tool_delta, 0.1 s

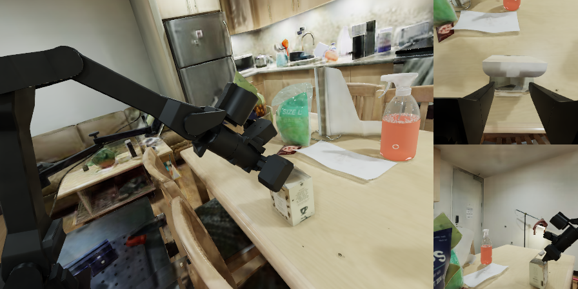R 72 272 422, 60 75 27, 41 0 -91, 49. Camera 408, -9 38 92, 97 23 0

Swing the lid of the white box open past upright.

R515500501500500500501
